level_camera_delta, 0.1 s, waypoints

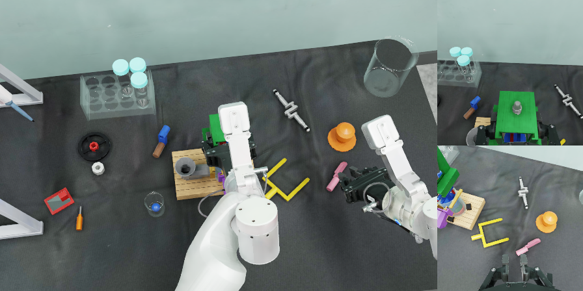R 239 910 385, -33 71 63, 88 0 47, 17. L 13 889 453, -17 49 85, 98 0 20, 53. Camera 1083, 0 90 44, 100 0 0

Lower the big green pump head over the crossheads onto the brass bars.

R500500500500500500500 L502513499500499501460
